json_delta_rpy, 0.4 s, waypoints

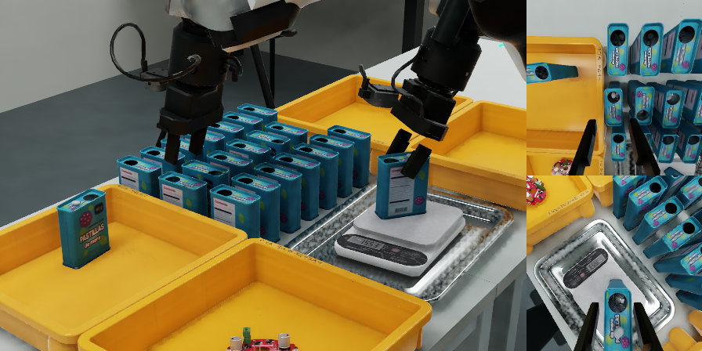R 198 -22 130, 31 44 -85, 83 -56 1, 47. L 470 186 148, 37 3 -93, 5 -100 -1, 40. Camera -419 1098 668, 57 -71 -41, -78 -62 0

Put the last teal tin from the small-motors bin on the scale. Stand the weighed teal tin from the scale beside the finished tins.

{"right": {"position": {"x": -4.0, "y": -2.1, "z": 43.2}, "rotation": {"roll": -15.7, "pitch": 10.9, "yaw": -1.2}, "grip": 0.99}, "left": {"position": {"x": 0.0, "y": -0.3, "z": 0.1}, "rotation": {"roll": 0.0, "pitch": 0.1, "yaw": 0.0}, "grip": 0.80}}
